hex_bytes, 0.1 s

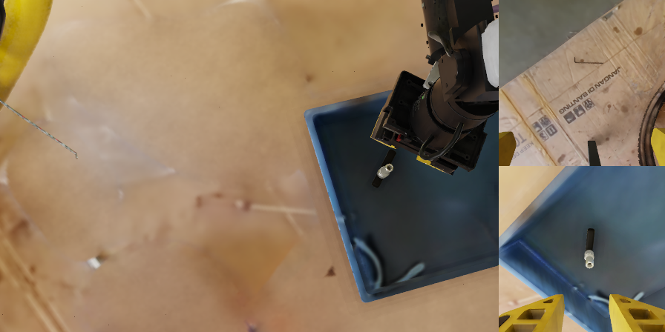R 419 1184 346, 0 100 -1, 92 0 -39, 31. L -507 632 274, 0 89 46, 100 -2 3, 94. Camera 1289, 20 95 25, 98 -21 0

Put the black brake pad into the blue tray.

7F080B7E57FC7FA800AA2800800800800800800000
